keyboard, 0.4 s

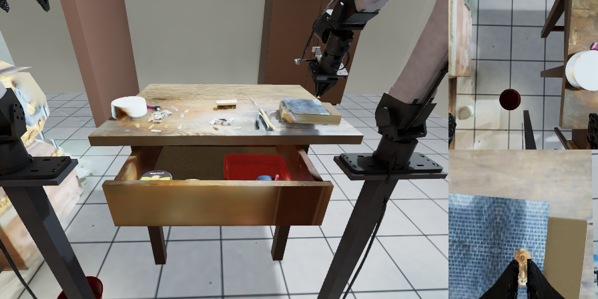R 310 210 740, 2 93 37, 100 -1 -2, 9. L -481 -13 655, -1 90 44, 100 -1 5, 94. Camera 286, 1 50 87, 100 -2 0

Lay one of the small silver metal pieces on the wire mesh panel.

R> d1 f10 s1 x5
